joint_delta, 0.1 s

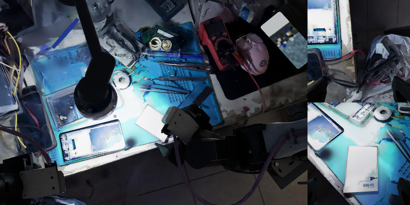R joints 63 83 28 8 28 27, 221 -52 74, 70 32 -64, 41 -91 -1, 89. L joints -2 98 77 -75 14 111, 282 260 133, -10 -23 -97, -92 39 0, 71. Camera 141 52 875, 19 -14 -97, -58 -82 0

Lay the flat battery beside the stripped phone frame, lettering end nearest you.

R500500500500500500501 L499495496505498498499
